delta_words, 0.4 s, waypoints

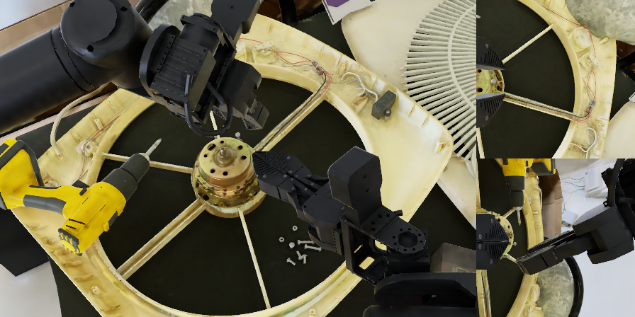R 43 675 359, -61 41 68, 75 3 66, 0. L 11 684 445, 16 94 30, 90 -1 -43, 33. Camera 848, 1 88 48, 100 -1 0

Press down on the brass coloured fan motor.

R left 11 down 9 away 10 tipaway 1 cw 1 tipleft 2 L right 5 down 3 away 2 tipaway 0 close 1
